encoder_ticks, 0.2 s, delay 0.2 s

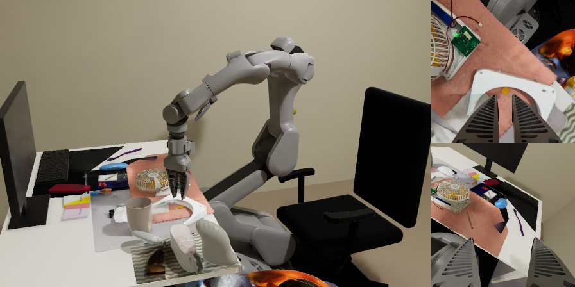R joints -138 -61 66 -168 113 -63 -55, 369 -263 227, 78 2 -63, 31 -88 36, 118. L joints -26 27 154 -58 -25 -37 -51, 583 297 62, 1 0 -100, -65 76 -1, 29. Camera 962 1748 820, -32 -88 -34, -94 34 0
473,1359,2794,135,3338,1335,1418,118,1755,2359,3806,1388,1768,1626,1472,29

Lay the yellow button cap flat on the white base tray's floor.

473,1359,2794,135,3338,1335,1418,118,1769,2358,3804,1403,1750,1637,1460,30
